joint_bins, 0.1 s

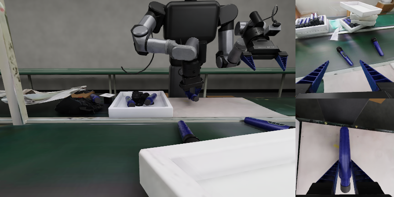R joints -57 -28 66 -91 -79 82 152, 202 -1 43, -46 16 -87, -6 97 21, 36. L joints -8 8 8 -137 14 84 91, 438 228 219, 79 -10 -60, -12 -99 1, 103. Camera 1073 -229 262, -97 -3 -26, -3 100 0

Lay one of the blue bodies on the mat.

129 129 128 130 129 127 127 0 128 128 128 128 128 128 128 255
